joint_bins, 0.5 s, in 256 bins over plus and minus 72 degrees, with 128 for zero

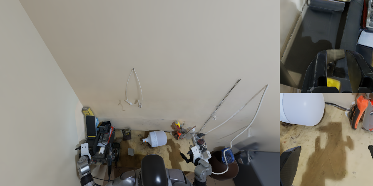R joints 15 -37 -64 -47 10 78 84, 170 -275 182, 73 33 -60, 36 -93 -7, 81. L joints 43 76 64 6 -64 50 -29, 203 438 180, 73 12 -67, 14 -99 -2, 21. Camera -97 63 1097, 69 -1 -72, -3 -100 -1

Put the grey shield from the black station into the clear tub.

128 128 128 128 128 128 128 255 139 101 131 113 147 93 95 0
